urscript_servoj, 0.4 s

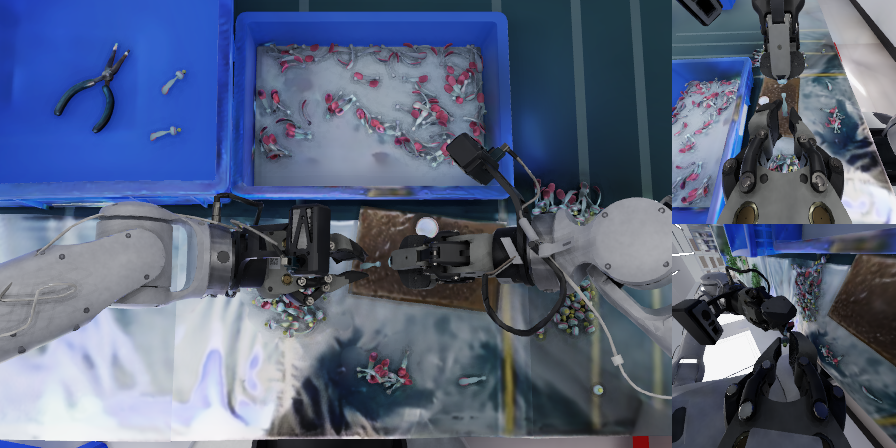R joints -56 -31 40 -109 33 13 49, 315 -68 150, 0 87 -50, 0 -50 -87, 10. L joints 33 -45 0 -98 50 -27 9, 310 -21 120, 1 -93 -36, -100 0 -1, 8. Camera 236 2 898, 16 0 -99, 1 -100 0
servoj([-0.9832, -0.5463, 0.7030, -1.9111, 0.5741, 0.2340, 0.8517]) # right
rq_move(235) # right
servoj([0.5765, -0.7797, -0.0039, -1.7055, 0.8777, -0.4661, 0.1506]) # left
rq_move(237) # left

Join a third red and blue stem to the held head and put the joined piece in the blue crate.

servoj([-0.9841, -0.5717, 0.6878, -1.9076, 0.5564, 0.2424, 0.8368]) # right
rq_move(255) # right
servoj([0.5770, -0.7792, -0.0052, -1.7058, 0.8777, -0.4664, 0.1506]) # left
rq_move(255) # left
